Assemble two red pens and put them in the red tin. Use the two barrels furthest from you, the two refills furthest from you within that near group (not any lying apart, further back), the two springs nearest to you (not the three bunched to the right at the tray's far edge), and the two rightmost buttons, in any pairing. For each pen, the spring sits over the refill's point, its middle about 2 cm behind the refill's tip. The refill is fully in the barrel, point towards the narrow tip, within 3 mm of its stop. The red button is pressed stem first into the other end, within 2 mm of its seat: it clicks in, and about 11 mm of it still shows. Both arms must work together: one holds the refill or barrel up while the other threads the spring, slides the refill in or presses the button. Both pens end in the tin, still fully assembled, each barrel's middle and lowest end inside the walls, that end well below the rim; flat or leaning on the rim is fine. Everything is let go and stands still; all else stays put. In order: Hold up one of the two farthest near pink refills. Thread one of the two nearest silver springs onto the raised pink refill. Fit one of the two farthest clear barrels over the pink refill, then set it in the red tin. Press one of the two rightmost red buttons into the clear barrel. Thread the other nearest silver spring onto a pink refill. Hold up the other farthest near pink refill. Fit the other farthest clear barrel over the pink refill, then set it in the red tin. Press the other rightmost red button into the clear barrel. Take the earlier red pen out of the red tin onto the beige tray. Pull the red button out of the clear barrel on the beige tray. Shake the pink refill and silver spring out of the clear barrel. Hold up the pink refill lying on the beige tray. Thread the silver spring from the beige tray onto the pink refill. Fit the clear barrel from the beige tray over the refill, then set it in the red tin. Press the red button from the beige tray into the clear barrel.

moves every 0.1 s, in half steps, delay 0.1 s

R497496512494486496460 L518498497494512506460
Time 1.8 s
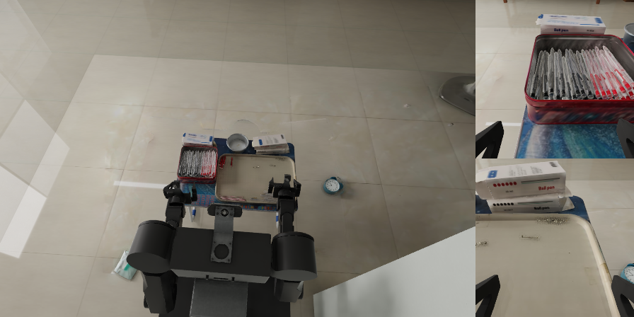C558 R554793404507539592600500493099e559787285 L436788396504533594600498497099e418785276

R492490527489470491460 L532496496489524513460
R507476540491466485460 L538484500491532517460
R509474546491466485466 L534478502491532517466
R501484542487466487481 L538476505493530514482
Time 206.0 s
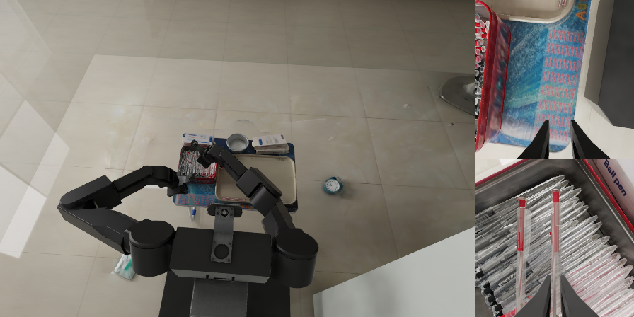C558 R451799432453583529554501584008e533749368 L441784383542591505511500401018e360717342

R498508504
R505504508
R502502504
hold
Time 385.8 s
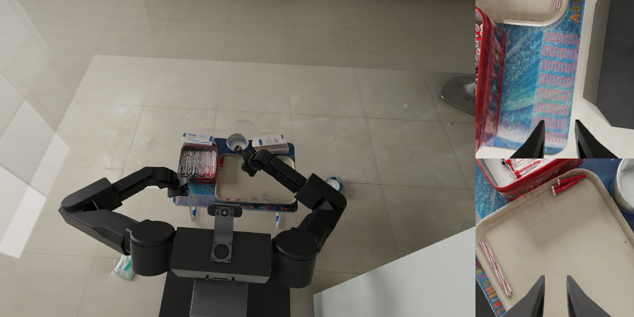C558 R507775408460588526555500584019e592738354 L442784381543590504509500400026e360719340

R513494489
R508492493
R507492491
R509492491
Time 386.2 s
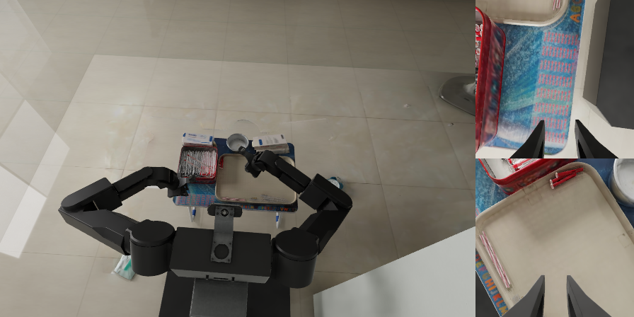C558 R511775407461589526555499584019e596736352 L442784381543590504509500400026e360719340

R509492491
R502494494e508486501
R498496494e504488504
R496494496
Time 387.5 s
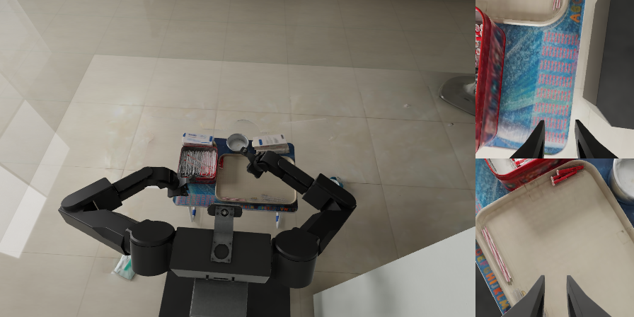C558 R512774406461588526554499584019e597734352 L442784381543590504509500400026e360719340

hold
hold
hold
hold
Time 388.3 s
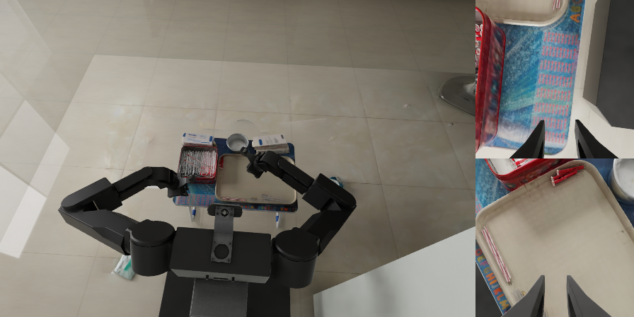C558 R512774406461588526554499584019e597734352 L442784381543590504509500400026e360719340

done
